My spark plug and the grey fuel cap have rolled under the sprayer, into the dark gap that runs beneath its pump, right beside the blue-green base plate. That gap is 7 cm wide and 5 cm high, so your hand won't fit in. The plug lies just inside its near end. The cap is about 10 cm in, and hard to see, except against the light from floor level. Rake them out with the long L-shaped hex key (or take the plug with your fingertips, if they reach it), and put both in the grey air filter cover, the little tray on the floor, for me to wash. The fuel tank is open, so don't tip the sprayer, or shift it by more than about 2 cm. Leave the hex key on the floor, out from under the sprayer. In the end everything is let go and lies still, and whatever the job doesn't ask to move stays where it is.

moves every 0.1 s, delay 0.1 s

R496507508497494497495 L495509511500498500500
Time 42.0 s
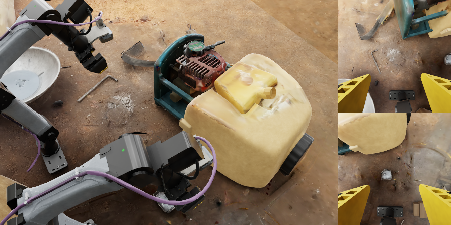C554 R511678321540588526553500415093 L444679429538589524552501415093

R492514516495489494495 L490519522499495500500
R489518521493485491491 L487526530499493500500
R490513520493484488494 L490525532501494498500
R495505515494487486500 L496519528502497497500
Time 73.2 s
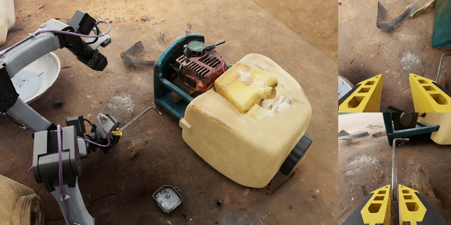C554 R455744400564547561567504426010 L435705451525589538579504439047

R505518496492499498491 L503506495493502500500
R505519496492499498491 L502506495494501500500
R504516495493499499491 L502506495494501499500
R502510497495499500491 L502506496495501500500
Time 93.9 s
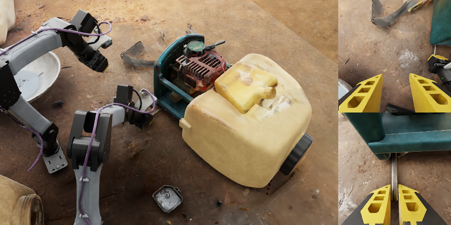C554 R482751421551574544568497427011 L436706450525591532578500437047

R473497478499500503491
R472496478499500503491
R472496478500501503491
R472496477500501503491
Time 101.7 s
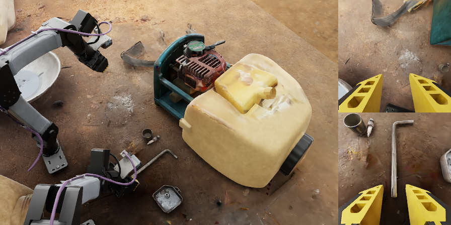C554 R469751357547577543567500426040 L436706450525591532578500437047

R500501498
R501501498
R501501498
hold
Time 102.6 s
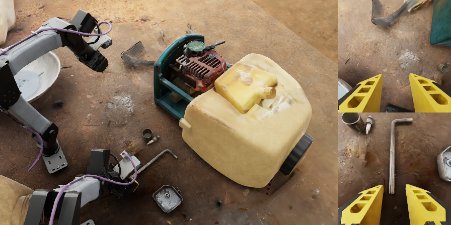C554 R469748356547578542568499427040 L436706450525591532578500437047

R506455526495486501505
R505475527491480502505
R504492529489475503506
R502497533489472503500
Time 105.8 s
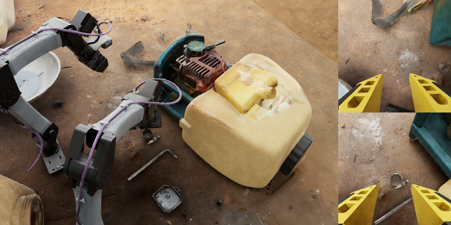C554 R479731400495591540599501512062 L436706450525591532578500437047

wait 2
R501505501500496500500
R501511501500491500500
R501520500500486500500
R501525500501483499500
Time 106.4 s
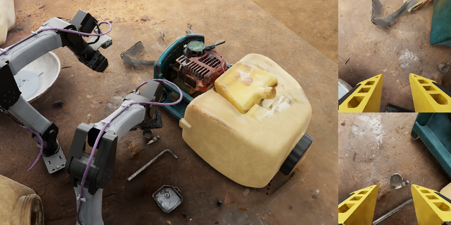C554 R480733400492592539599501516062 L436706450525591532578500437047

R500527501502484499500
R499528502503486499500
R498527501502491499500
R497525501502494500500
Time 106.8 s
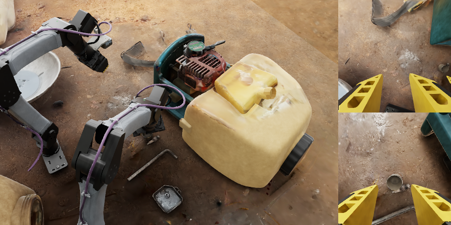C554 R480742400487592537595502530062 L436706450525591532578500437047

R498520501502497500500
R498516501502498500500
R499514500
R499513500
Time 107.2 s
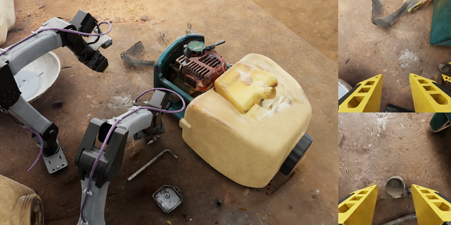C554 R480745400486592537594502533062 L436706450525591532578500437047

R499511499
R498509498
R498508498
R498508497
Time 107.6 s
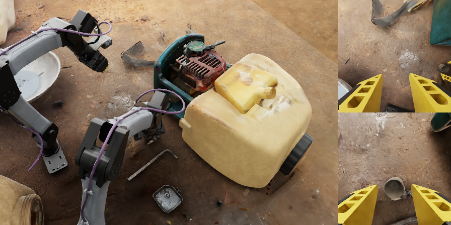C554 R480747401486592538594501533062 L436706450525591532578500437047

R498506498
R499503500
R500500501501500499464
R500500500501500500464
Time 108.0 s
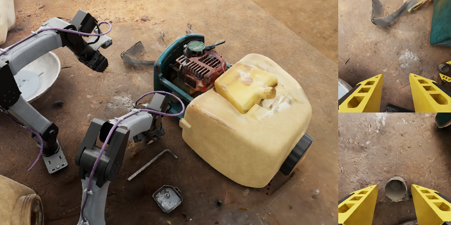C554 R480748400485591538594501533053 L436706450525591532578500437047

R500500499500500500481
R499500499500500500485
R500500499500500500485
R499500499500500500485
R498485498
R496471497
R496454489500503500490
R498437482500506499490
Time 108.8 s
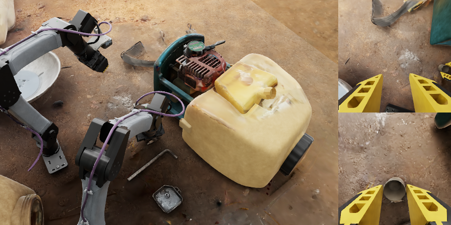C554 R479748399485592537594502533042 L436706450525591532578500437047

R505439472502511498490
R512452464502515498490
R516473455500519499490
R516489452497520500490
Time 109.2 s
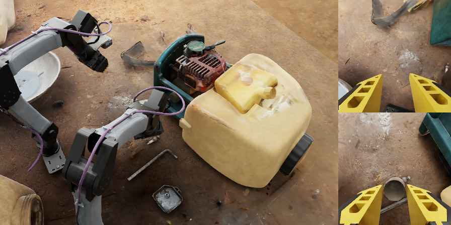C554 R481733390489590542597501524042 L436706450525591532578500437047

R516493453497520500490
R518490458500520498490
R520486460501521496490
R522485461502521495490
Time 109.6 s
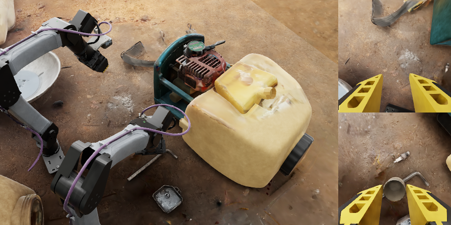C554 R484736376492592538600505508042 L436706450525591532578500437047

R522486463503520495490
R523488462503520495490
R523489462502520495490
R522489462502520495490
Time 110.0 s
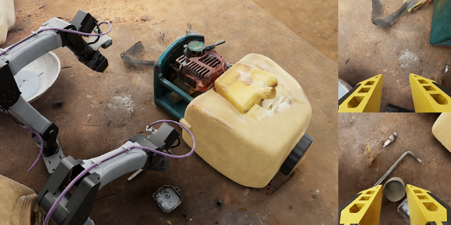C554 R489735362500592539599504490042 L436706450525591532578500437047

R522489462502520495490
R521490463501519495490
R520490467501517495490
R516491473500514495490
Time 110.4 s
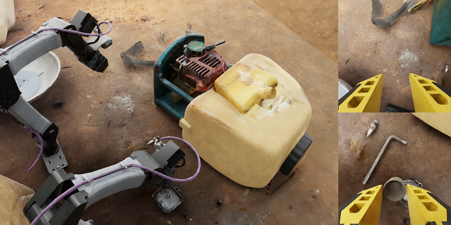C554 R494735350508592539596504471042 L436706450525591532578500437047

R513491477500512496490
R512491481500510496490
R511491483500509496490
R509491485500508496490
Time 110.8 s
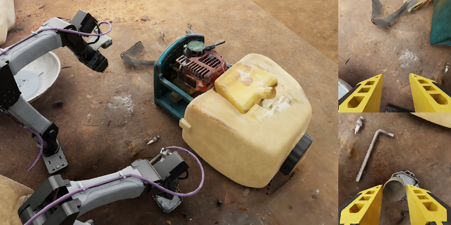C554 R498735343512592538592503462042 L436706450525591532578500437047

R507491487500507496490
R507491488500506496490
R507491488500506496490
R507492489500506497490
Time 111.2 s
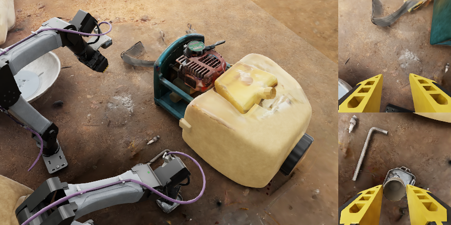C554 R499735339515592537590503457042 L436706450525591532578500437047

R506492490500505497490
R505491493500504497490
R503491495500503497490
R502491497500502497490
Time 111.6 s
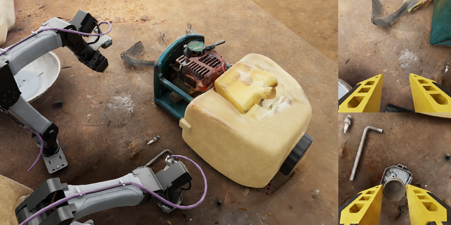C554 R500735337516592537589503454042 L436706450525591532578500437047

R502491497500502497490
R502491497500502497490
R502491497500502497490
R502493497499502497490
R501496497
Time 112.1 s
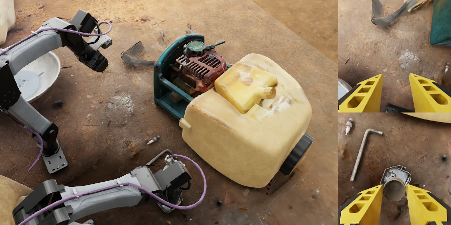C554 R501733337519591538589501454042 L436706450525591532578500437047

R500499497
hold
hold
hold
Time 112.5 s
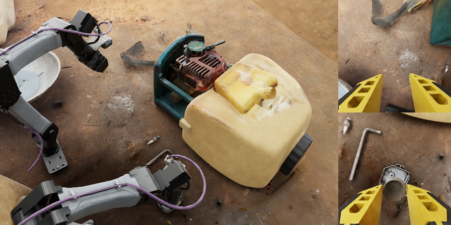C554 R501734336519591536588500452042 L436706450525591532578500437047

R501499501
R501498501
R501498501
R501498502
R501499501
R501499501
R501499501
hold
R501499501
R501499501
R501499501
hold
R501499501
R501509501
R501518501
R501519500
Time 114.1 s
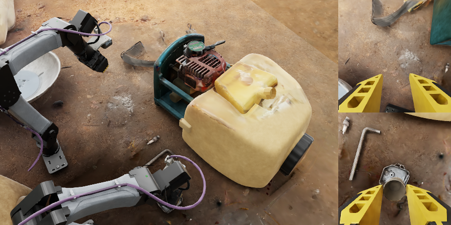C554 R501734336520591536588500452042 L436706450525591532578500437047

R499525499
R500525500
R500526500
R499524498
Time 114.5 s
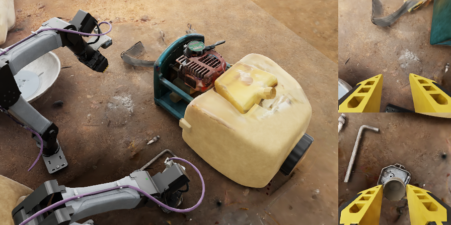C554 R501738336521591536588499452042 L436706450525591532578500437047

R499521497
R499519496
R499519496
R498519494
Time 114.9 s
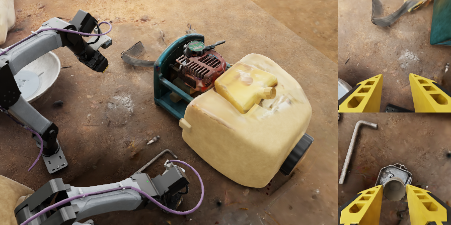C554 R501741336521591536587499452042 L436706450525591532578500437047

R498518494
R497517494
R497515496
R496514497499497502490
